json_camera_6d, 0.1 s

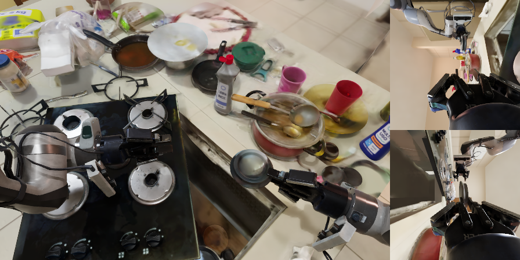R 187 111 612, -90 -36 24, -1 -54 -84, 20. L -69 36 644, 99 -11 7, 0 56 83, 50. Camera 748, 0 -55 -84
{"right": {"position": [0.187, 0.111, 0.612], "rotation": [-0.438, 0.758, -0.483, -0.010, -0.542, -0.841], "gripper": 0.020}, "left": {"position": [-0.069, 0.036, 0.644], "rotation": [0.135, 0.824, -0.551, 0.001, 0.556, 0.831], "gripper": 0.050}}

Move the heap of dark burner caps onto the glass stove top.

{"right": {"position": [0.147, 0.075, 0.629], "rotation": [-0.429, 0.755, -0.496, -0.006, -0.551, -0.835], "gripper": 0.000}, "left": {"position": [-0.069, 0.036, 0.644], "rotation": [0.135, 0.824, -0.550, 0.000, 0.555, 0.832], "gripper": 0.050}}
